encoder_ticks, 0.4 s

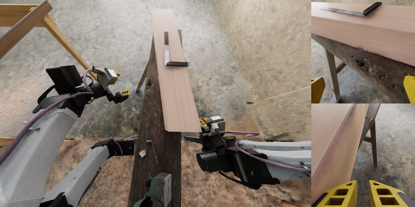R joints 98 62 31 -61 62 84, 127 -160 124, 88 10 -46, 18 -98 12, 13. L joints 12 67 44 -22 57 47, 303 229 203, 54 -75 -38, -83 -54 -11, 94. Camera 78 91 565, 32 -4 -95, -3 -100 3
3159,2755,2403,1353,2757,3008,13,2179,2811,2552,1793,2699,2583,94

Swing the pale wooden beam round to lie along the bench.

3168,2757,2427,1446,2751,2995,14,2179,2811,2552,1793,2699,2583,94
